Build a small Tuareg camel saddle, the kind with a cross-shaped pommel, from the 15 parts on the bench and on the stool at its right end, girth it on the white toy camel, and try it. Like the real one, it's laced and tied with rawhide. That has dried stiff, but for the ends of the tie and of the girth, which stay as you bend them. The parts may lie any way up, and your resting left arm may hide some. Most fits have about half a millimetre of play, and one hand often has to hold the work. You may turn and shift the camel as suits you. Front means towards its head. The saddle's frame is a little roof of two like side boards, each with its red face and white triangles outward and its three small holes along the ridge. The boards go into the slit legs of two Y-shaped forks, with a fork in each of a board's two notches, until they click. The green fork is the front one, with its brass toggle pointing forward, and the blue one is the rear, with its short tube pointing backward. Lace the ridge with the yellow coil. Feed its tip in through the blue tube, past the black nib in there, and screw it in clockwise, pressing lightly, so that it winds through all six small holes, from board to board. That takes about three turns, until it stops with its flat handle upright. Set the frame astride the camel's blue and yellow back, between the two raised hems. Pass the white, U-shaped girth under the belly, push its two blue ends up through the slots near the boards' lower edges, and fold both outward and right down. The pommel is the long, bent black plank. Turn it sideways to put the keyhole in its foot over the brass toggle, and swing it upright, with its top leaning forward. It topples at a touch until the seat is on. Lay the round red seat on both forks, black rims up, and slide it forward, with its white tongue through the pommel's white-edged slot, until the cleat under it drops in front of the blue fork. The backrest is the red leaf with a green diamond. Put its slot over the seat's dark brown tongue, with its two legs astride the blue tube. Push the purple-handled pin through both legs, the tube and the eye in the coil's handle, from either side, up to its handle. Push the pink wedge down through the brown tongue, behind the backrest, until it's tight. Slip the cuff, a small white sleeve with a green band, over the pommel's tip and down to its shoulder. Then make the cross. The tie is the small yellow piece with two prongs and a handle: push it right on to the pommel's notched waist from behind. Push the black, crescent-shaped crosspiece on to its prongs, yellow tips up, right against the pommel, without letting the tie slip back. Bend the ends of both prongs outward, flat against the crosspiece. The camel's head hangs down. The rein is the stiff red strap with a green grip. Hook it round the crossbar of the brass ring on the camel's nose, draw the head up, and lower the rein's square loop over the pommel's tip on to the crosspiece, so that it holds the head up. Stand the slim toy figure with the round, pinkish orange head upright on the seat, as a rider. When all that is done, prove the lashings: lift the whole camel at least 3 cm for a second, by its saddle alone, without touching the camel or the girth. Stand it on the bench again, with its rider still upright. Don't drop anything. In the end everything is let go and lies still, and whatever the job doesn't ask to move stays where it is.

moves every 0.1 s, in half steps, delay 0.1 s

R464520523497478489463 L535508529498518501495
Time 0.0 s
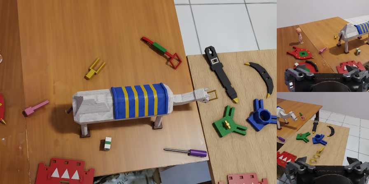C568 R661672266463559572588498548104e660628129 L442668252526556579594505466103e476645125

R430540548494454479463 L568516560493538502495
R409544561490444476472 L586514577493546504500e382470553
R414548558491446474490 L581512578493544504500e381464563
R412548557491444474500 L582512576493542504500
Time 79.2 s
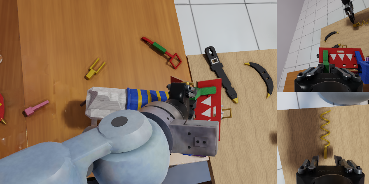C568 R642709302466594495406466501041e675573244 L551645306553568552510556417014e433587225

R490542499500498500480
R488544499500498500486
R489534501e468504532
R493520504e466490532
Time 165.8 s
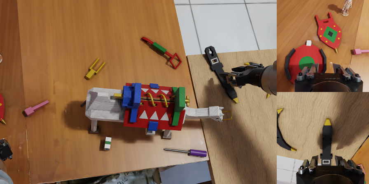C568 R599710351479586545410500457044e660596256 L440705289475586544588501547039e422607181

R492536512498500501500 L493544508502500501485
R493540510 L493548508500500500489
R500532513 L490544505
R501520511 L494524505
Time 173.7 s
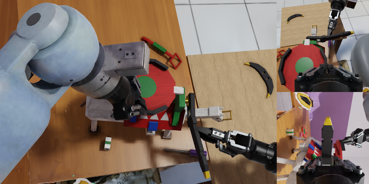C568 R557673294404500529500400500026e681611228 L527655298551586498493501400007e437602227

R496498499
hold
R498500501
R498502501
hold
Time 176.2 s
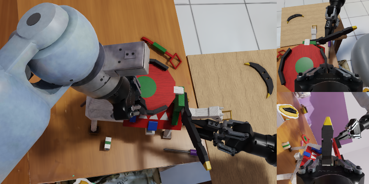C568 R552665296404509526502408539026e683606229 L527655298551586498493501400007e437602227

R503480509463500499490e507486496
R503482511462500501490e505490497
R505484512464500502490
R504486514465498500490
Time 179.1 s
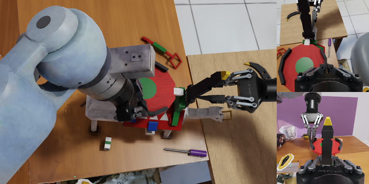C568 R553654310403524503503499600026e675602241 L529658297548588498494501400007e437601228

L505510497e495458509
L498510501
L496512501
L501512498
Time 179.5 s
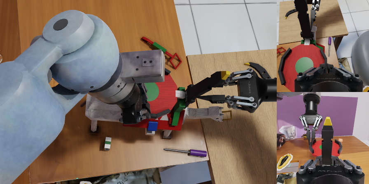C568 R553654311403524503503499600026e675602241 L530659297546589499494502400007e437596230

L501512498e498478501
L501510498e498478501
L493502502
hold
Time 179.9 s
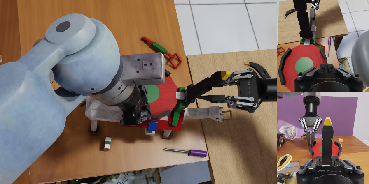C568 R553654311403524503503499600026e675602241 L530661297546589498494501400007e437594230

hold
L502502501
L506502500
L511502499
L513502498e503480509
L513502498e503474509
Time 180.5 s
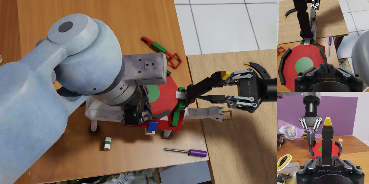C568 R553654311403524503503499600026e675602241 L532661297546589499495501400007e437593231

L508500500
L511500499
L511500499
L509500498
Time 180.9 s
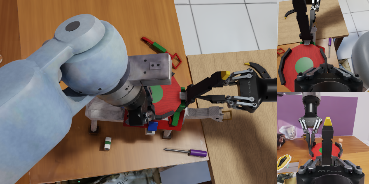C568 R553654311403524503503499600026e675602241 L533661297546589499494501400007e438591232

L504500499e501488502
Le501488502
hold
hold
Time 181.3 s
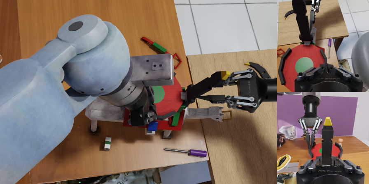C568 R553654311403524503503499600026e675602241 L533661297546589499494501400007e438590232

hold
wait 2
R500500500500500500516
R500500500500500500516
R500500500500500500514
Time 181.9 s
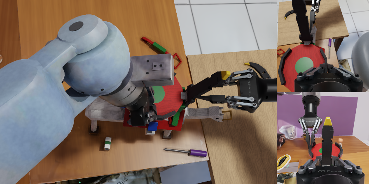C568 R553654310403525503503499600031e675602241 L534661297546589499494501400007e438590232

R498490501501500502505
R498490501
R498492501
R498494501
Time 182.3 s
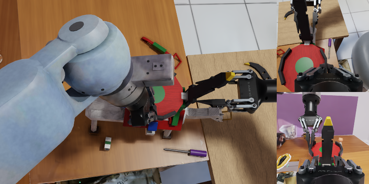C568 R553654310403525503503499600041e675602241 L534661297546589499494501400007e438590232

hold
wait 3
L504500501
L508500500
L510500501
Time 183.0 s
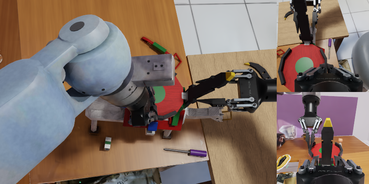C568 R553654311403525503503499600041e675602241 L534661297546589499494502400007e438589233

L510500501
L511500499e505480510
L510500501e507476511
hold
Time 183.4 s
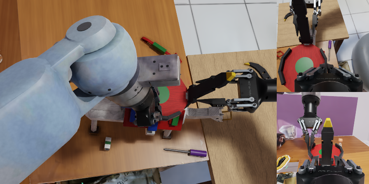C568 R553654311403525503503499600041e675602241 L536661297546589499494501400007e439588234

hold
hold
hold
L500502500499500496494
L498506499499500489494
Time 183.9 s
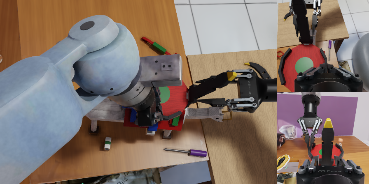C568 R553654311403525503503499600041e675602241 L537661297546589498494501400007e439587234

L496508499499500489494
L498506499
Le500492500
Le500492500
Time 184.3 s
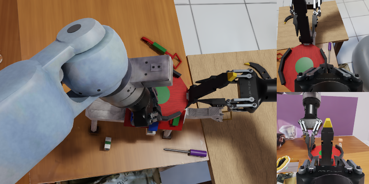C568 R553654311403525503503499600041e675602241 L537662297551586498494501400007e438588232

hold
hold
hold
L498502499500500500516
L498500499500500500516
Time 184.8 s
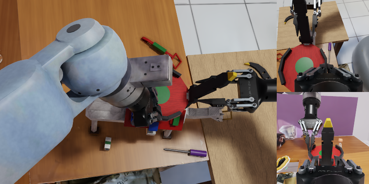C568 R553654311403525503503499600041e675602241 L536662297551586498494501400008e438587232

L498500499500500500513
hold
hold
hold
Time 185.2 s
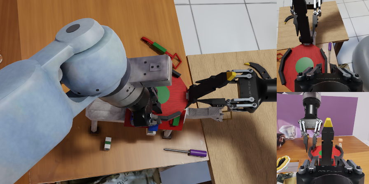C568 R553654311403525503503499600041e676602240 L536662297551586498494502400021e437587232

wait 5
R530494498 L485474500
R557486498 L470448502
R571508494499502489500 L442452514508506500540
R561534483500502479500 L425470522518512501540
R541568460499504466500 L403506524526514505540
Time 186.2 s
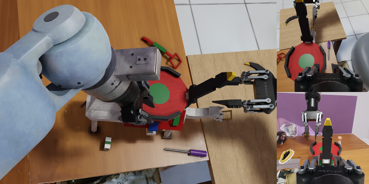C568 R565655309405531503503499600041e680599236 L526655298550587500489507401051e434584226

R525592449500506458500e528492462 L398528522529518507537
R515596436498504458500e522500467 L396540519529520508525
R512592437498506458500 L396544519530520511513
R517594442497506460500 L398546520531520515500
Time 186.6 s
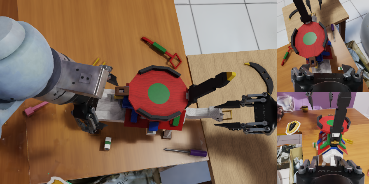C568 R570675300420559509509497600041e684597231 L505661303545588513472528408087e427584215

R515598442497504462500 L399550518528518517500
R519604451495502461500 L405552518527518521500
R516606455494500463500e482532518 L401554517528516525500
R511586470495498474500e480534517 L404556515527516529500
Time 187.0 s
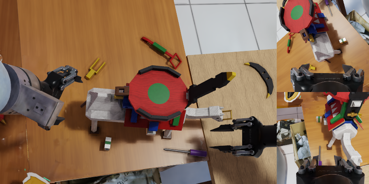C568 R574696291440579509510497599041e683599232 L484671308534590528455542421087e424585206

R508562479494498484500 L406558514526514531500
R512552493496498486500 L410560515525512535500
R513556491496498484500 L410562515522510538500
R511536493497500489500 L414564516517508541500
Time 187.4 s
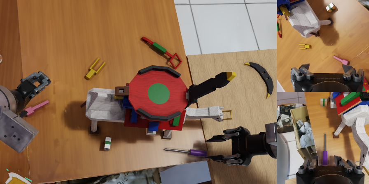C568 R575707288448585505508499600041e680603235 L464682313514589543437542435087e422587201

R506514495 L412564516516504544500e503526505
R506506500 L413566520514502546500e508532517
R506504500 L417568519510498543500
R504504499 L414564525506494543500
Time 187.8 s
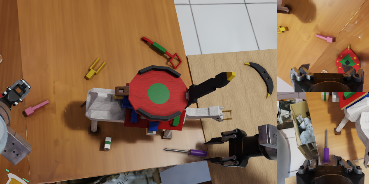C568 R575709287449586505508499600041e679603236 L445694318485583553425526439087e424592204

R504504499 L408568521504490543500
R504502499 L411564526501486540500
Re498488506 L410564521497482537500
Re498486508 L429546523498486529500
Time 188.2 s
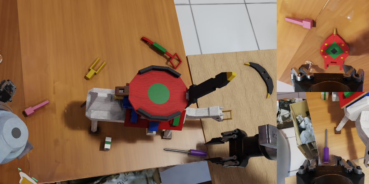C568 R576709287450586505509499600041e679603236 L427706323458574552426505433087e429598215

L444536515498488520500
R496498501 L467516507499492510500
L489506501
L496500501
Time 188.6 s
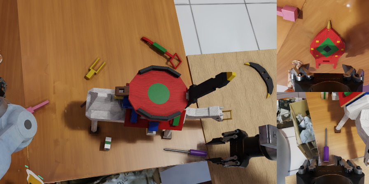C568 R576709287450587505508499600041e679602237 L421710325449571549429498429087e433602222

hold
hold
hold
hold
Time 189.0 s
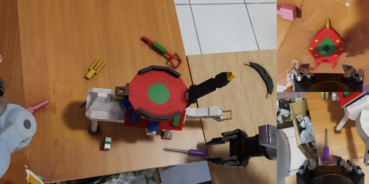C568 R576709287450586505508499600041e678602237 L420710325449571549430498429087e433603222

R493520502499500502493 L494520505
R484540504499502502493 L486540511
R487546500498502499495 L482542511
R488536499 L480530513
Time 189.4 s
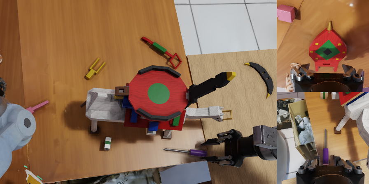C568 R573715288449586505509500600035e676604239 L419716327449571549429498429087e435605224

R493522504 L487514509
R498514501 L495504503
R502506501500500500466 L499500502501500498460
R502504499500500500466 L501500502501500498460
